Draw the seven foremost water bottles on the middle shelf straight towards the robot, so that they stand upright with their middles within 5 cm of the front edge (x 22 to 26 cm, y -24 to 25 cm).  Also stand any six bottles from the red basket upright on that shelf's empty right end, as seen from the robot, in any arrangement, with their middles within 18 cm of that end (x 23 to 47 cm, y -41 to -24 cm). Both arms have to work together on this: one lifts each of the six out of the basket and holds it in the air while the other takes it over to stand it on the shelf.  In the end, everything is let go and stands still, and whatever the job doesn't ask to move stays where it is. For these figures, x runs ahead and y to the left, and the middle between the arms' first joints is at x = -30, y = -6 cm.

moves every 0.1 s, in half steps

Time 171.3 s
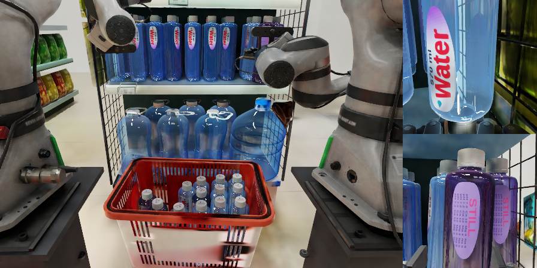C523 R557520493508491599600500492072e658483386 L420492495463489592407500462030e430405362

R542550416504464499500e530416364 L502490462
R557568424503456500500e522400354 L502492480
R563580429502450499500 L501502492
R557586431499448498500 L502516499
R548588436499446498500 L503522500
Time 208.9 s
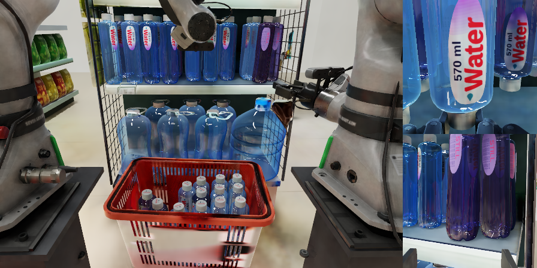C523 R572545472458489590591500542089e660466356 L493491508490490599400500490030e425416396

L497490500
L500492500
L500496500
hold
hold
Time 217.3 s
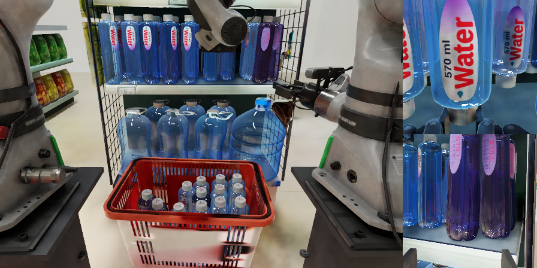C523 R572545472458489590591500542089e660466356 L510491508487487598401500487030e435423403

L500492503499500498471
L498492501
L498492501
L498492501
L498492501
L498492501
L498492501
L499492498
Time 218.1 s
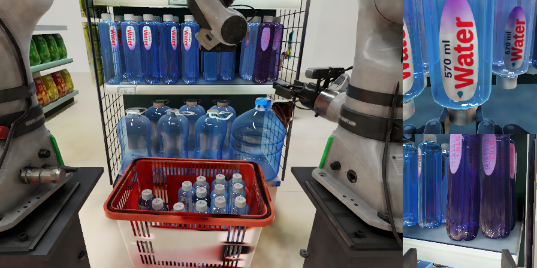C523 R572545472458489590591500542089e660466356 L510491509487488598401500487030e435423403

L497492497
L499492496
L499492496
L499492496
L499492496
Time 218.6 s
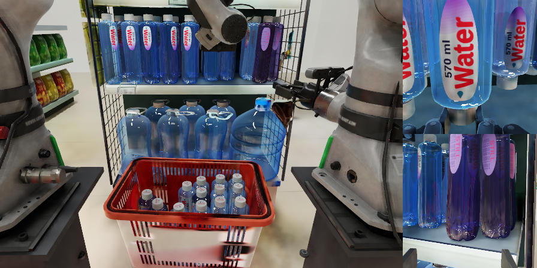C523 R572545472458489590591500542089e660466356 L510491509487489599401500487030e434423403

L497492497
L497492497
L496492498
L496492498
L497486500
L499480498
L499482498
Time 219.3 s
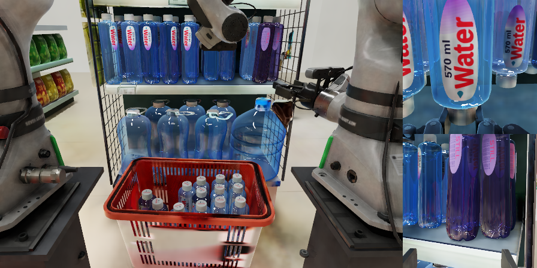C523 R572545472458489590591500542089e660466356 L510490509486489598401501486030e434423403

L499484498
L499490498
L499494498
L499496498
L499496498
L499496498
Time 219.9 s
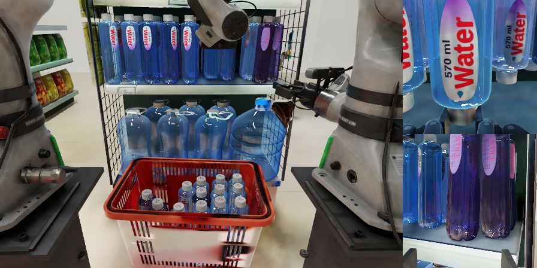C523 R572545472458489590591500542089e660466356 L510489509486489598401501486030e434422402

L499496498
hold
hold
hold
L498500488
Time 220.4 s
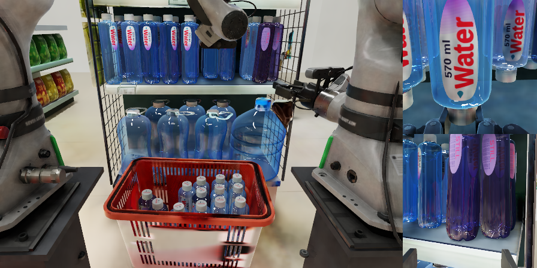C523 R572545472458489590591500542089e660466356 L510489508487488598401500486030e434422401

L496500480
L493500457
L489498436
L488496435
L485490442
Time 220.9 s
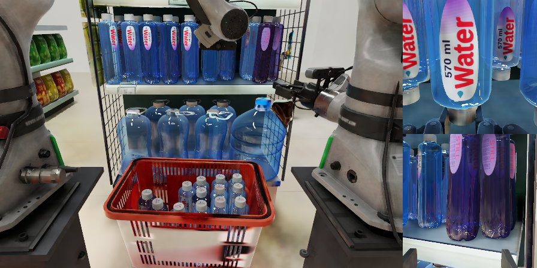C523 R572545472458489590591500542089e660466356 L510490501488490599401498488030e434419398

L485488463505498496490
L486488480506496495490
L486496493506496495490
L489506499506496495490
L492512499505496493490
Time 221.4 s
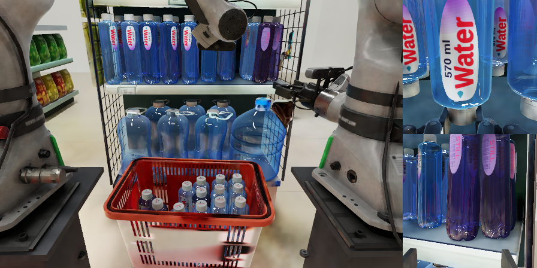C523 R572545472458489590591500542089e660466356 L509490497488490599401497488030e434417395

L494514499505496493490
L497512503505496493490
L498508504505498493490
L501508504503498495515
L501506504503498495515
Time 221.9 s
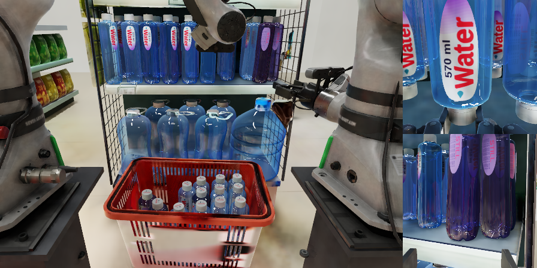C523 R572545472458489590591500542089e660466356 L508491496488489599401498487034e434417395

L501502504503498495515
L505506503502498496508
L509514492
L512518483
L516520453
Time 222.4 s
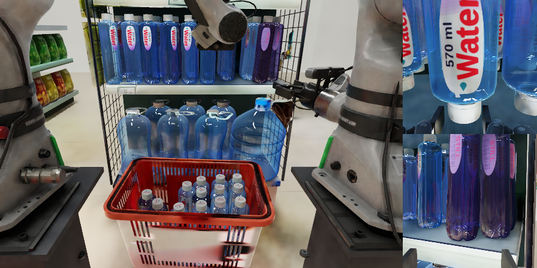C523 R572545472458489590591500542089e660466356 L508488496486486598401499486045e435417395

L517520426
L541522414e533502486
L562522415496496498500e546514499
L588520434496492498500
L608518455496490498500
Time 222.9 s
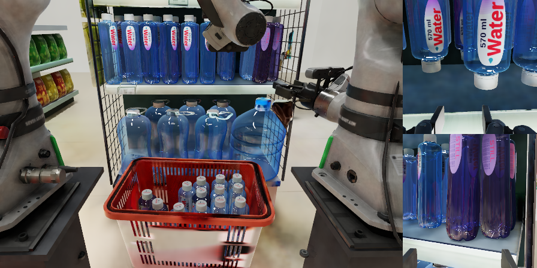C523 R572545472458489590591500542089e660466356 L518487481487484598401501487045e441418393

L612530488492486499500
L602548514488484502500
L565560537486484502500
L534564550487486503500
L513558544488490505500
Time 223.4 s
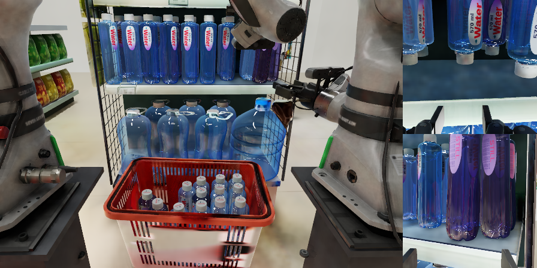C523 R572545472458489590591500542089e660466356 L532486481482485597402502482045e450426399

L507548533491494505500e520532525
L510542518493496504500
L513538510493498504500
L515538506493500504500
L512540505493500504500
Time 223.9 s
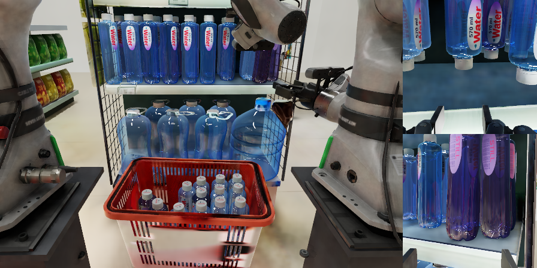C523 R572545472458489590591500542089e660466356 L532487484480485597402502480045e451428400

L509538508493500504500
L506530508494498502500
L505516506
L504504505
L503496500
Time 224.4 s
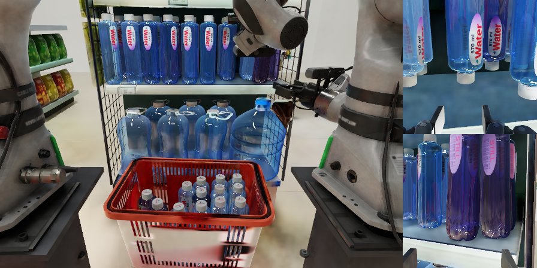C523 R572545472458489590591500542089e660466356 L533492485479488597402500479045e452430402

L502494499
L500496497
L497496497
L497498497
L496498498
L496498498
L496498498
L496498498
L496498498
L495498512500502500500
L490498526
L481496562500506500500
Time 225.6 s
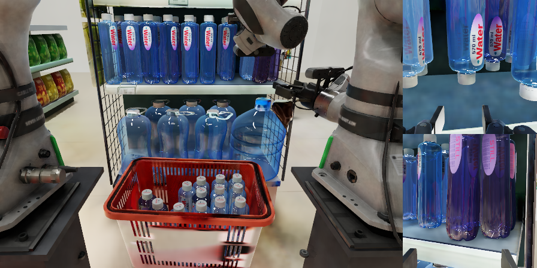C523 R572545472458489590591500542089e660466356 L533493486479489597402500479045e452430402

L476494593500508500500
L472492614502508499500
L472492620
L482494606
L490496591e497516518
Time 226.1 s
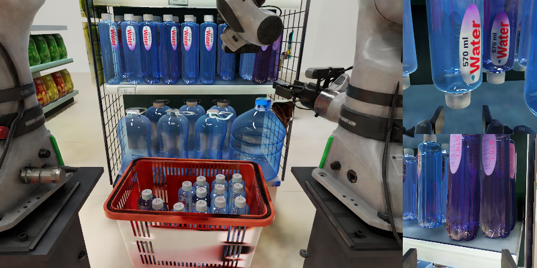C523 R572545472458489590591500542089e660466356 L526492506482489598402500482045e447430406

L502500568e504516515
L508502553
L511508532
L514518520
L515520511
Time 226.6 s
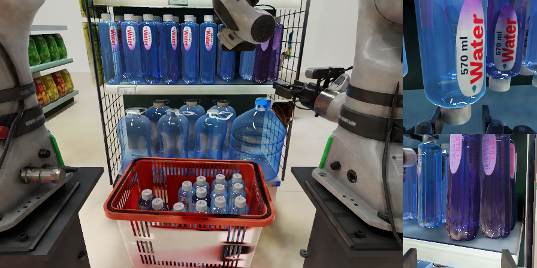C523 R572545472458489590591500542089e660466356 L525491513483489598402500483045e446431407

L513520510
L512516511
L512512511
L508510509500500500460
L505508506500500500460
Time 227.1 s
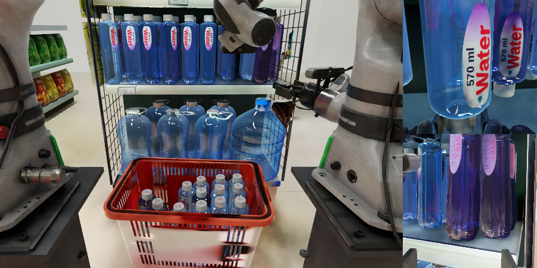C523 R572545472458489590591500542089e660466356 L527493513483489598401500483042e447432408

L503504503501500502460
L500500500501498502469
L499490498501498502470
L499480498500498500471
L496476498500498500471
L496474498
L496474498
L496474498
L496474498
L496474498
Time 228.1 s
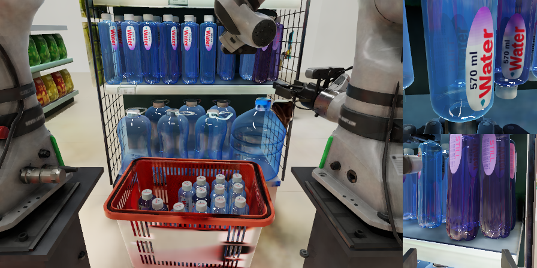C523 R572545472458489590591500542089e660466356 L527494514483489598401500483030e448433408

L497474497
L497476497
L497478497
L496482495
L495488497
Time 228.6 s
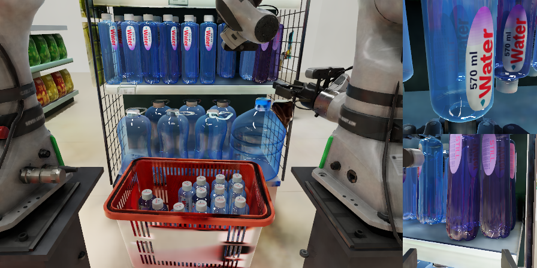C523 R572545472458489590591500542089e660466356 L527491514482489598402500482030e447433408

L495494497
L496500495
L496504495
L498504494
L499502496
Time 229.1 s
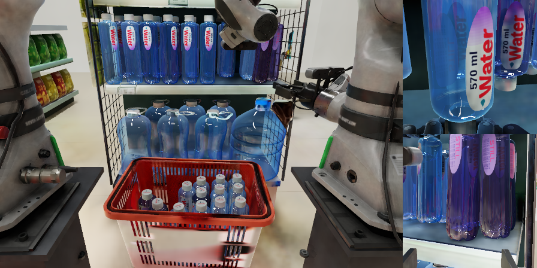C523 R572545472458489590591500542089e660466356 L527491514482489598402500482030e447432407

hold
hold
hold
hold
hold
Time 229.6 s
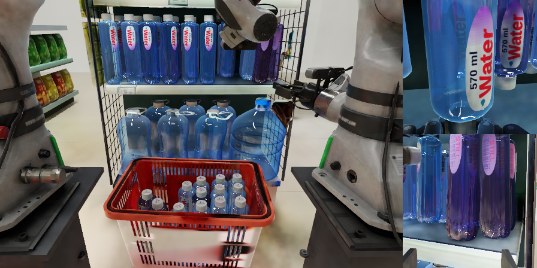C523 R572545472458489590591500542089e660466356 L527490514483489598402499482030e447431407

L499502493
L500502484
L501504460
L501504439
L500500422
L498496413
